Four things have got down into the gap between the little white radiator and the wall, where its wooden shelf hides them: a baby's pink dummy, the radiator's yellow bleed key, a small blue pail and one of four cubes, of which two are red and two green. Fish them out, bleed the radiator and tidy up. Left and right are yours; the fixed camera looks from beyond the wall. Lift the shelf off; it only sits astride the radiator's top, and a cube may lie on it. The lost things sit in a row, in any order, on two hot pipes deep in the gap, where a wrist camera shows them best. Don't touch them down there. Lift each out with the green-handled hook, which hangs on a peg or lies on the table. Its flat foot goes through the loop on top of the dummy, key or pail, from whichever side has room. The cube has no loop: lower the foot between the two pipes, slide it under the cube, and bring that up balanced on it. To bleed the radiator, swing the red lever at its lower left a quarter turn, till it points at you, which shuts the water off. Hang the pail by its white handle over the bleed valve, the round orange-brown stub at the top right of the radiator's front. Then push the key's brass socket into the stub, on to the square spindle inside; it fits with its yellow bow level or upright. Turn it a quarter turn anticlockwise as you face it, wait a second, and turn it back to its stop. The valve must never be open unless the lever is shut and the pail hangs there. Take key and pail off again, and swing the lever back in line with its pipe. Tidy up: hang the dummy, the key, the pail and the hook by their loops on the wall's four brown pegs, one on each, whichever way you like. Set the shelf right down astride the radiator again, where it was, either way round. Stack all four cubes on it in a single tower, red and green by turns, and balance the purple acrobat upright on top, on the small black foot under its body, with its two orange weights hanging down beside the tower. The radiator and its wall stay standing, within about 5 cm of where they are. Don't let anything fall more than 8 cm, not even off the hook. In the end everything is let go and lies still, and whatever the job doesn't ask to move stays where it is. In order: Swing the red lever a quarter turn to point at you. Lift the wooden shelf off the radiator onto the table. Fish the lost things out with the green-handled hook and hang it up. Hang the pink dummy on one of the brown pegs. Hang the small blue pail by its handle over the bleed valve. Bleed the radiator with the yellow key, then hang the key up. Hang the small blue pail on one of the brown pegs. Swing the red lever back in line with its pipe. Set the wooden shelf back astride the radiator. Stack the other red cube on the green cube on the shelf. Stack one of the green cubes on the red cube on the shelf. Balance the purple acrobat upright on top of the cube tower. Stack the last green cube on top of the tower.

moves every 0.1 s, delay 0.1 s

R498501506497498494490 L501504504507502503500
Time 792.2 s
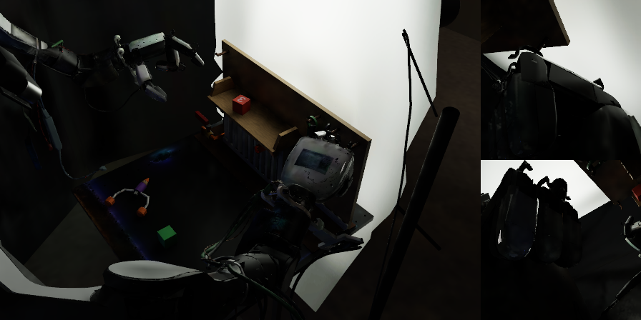C542 R532637393486552584447568449099 L465643479571528435569455556096

R497502513493495487490 L501511505513505506500
R495502517492493485486 L501513508515506507500
R494504518492493486490 L501514508515506508500
R495504517492494486488 L502514507516506508500
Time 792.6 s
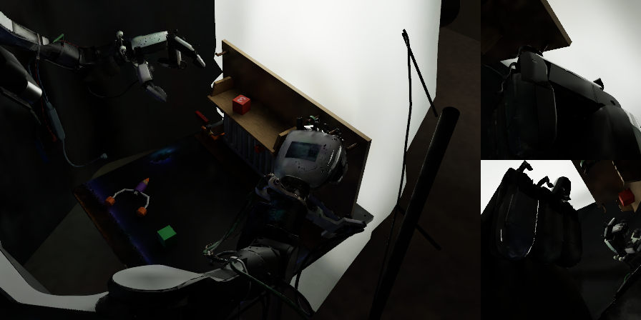C542 R531637397491561579462571441087 L465645482565543437575451544096

R495503517492494485491 L502513507516505508500
R495503517492494485488 L501513507516505508500
R495503517492494486491 L501513507515506508500
R495504517492493486488 L501513508515506508500
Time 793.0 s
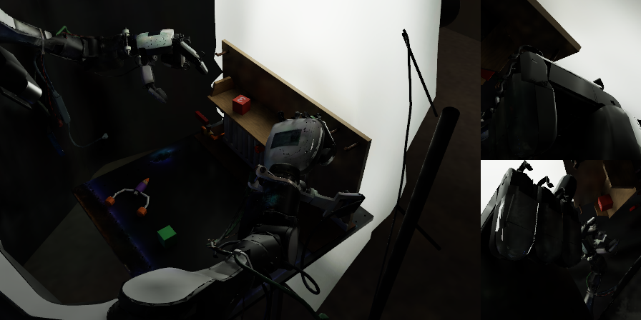C542 R530637403499570571483570431074 L465650486555563445583451527096

R495503517492493485491 L502513508516506507500
R496503517492494484487 L502513507516506507500
R495503517492494485491 L502513507515506508500
R495503517492494485488 L502513507515505508495
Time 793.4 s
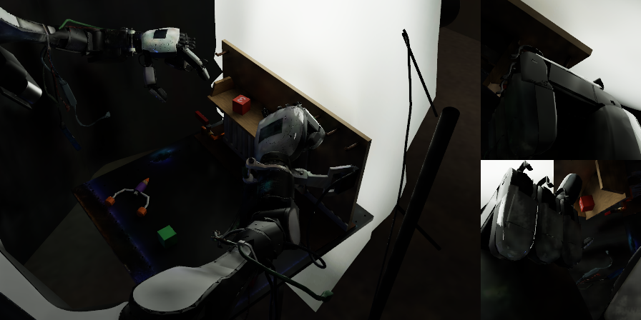C542 R528638408509577563503563423060 L465654490544579458589455509096

R496503517492494485491 L503513507516505508495
R496503517492494485487 L502513506516506508500
R495503517491494485491 L502512506515506507500
R495503517491494485489 L502512506515506507500
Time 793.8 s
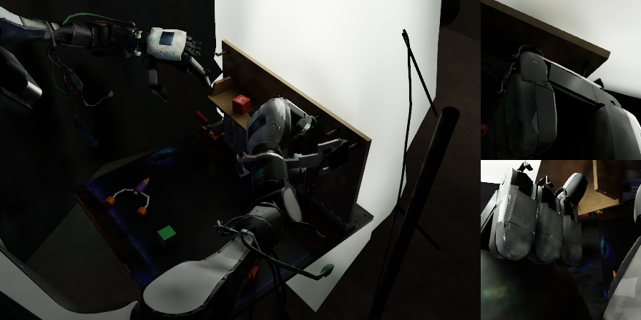C542 R527639414521581556522551417046 L466658494533591475593464494094

R495502518492494484493 L503513506516506508500
R496502518492494484492 L503513506516506508500
R495502518492494484494 L503513506515506507500
R496501517493494484500 L503513506515505507500
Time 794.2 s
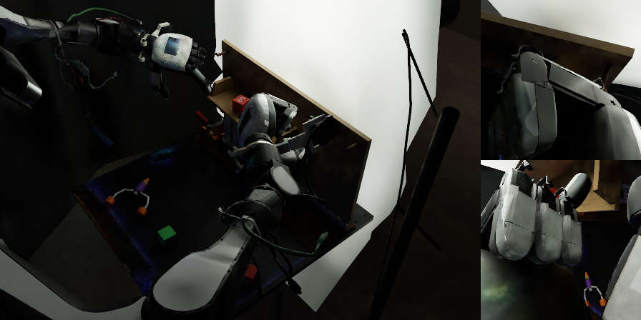C542 R525640420533581548538535415036 L466662498523597494595476480094

R496501517493494484500 L502513506516505508500
R496501518492494484500 L503513504515506508500
R495501518492494484500 L503513502515507508500
R495500518493495484500 L503519501511505506500
